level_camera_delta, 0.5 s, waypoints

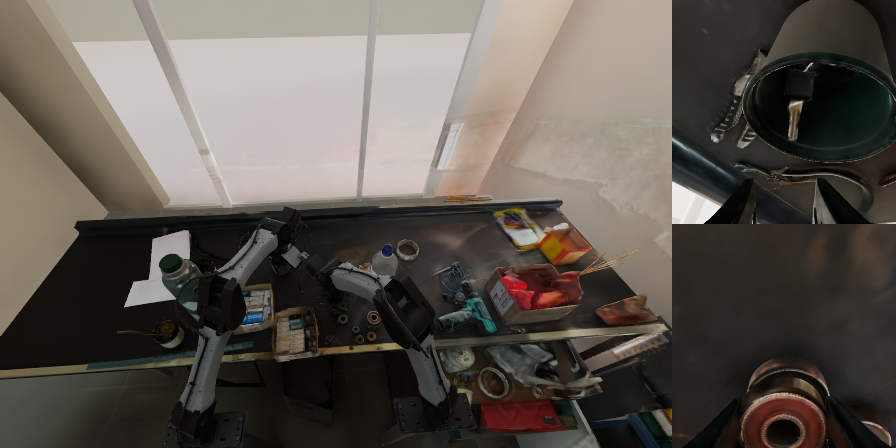R -2 877 418, 6 99 10, 90 0 -44, 37. L -223 795 599, -28 87 41, -53 22 -82, 29. Camera 907, 0 74 68, 100 0 0

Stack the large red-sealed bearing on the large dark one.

R501502500499500499514 L500500500500500500501
